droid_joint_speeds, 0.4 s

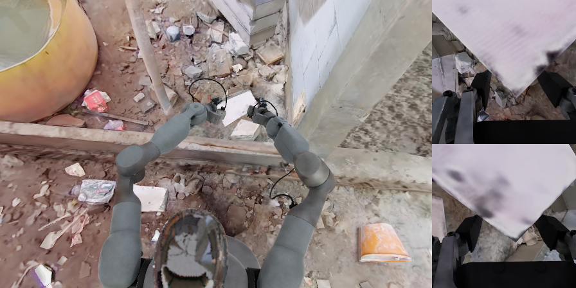R joints 31 66 -106 50 58 4 -2, 829 -183 393, 77 30 -57, 64 -26 72, 66. L joints -16 -78 59 -45 7 8 32, 806 -4 393, 64 -30 -70, -63 31 -71, 58. Camera 44 -38 1574, 41 3 -91, 8 -100 1

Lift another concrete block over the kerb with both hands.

[-0.43, 0.28, 0.14, -0.91, -0.06, 0.37, -0.27, 0.36, 0.09, -0.29, 0.02, 0.56, 0.04, -0.14, -0.20, 0.44]
